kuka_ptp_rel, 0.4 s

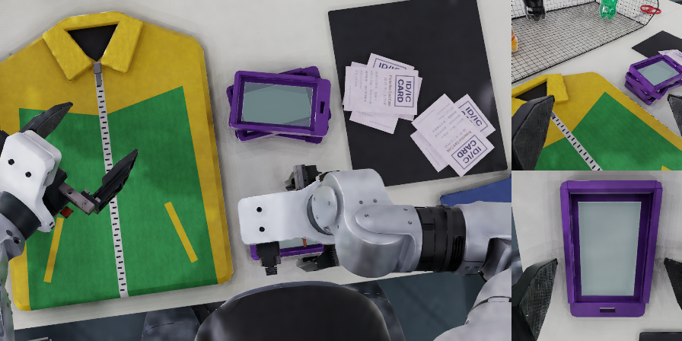R joints -41 -35 63 -33 -6 81 50, 171 -42 22, 0 26 -97, 100 -1 0, 79. L joints 0 39 13 -18 -30 29 -47, 282 152 140, 66 -68 -33, -69 -72 10, 82. Camera 93 17 987, 15 -2 -99, -14 -99 0

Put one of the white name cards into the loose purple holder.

R: PTP_REL {A1 -4.85, A2 -8.17, A3 -7.17, A4 -0.42, A5 4.11, A6 -3.00, A7 7.51}
R: GRIP(79.6)
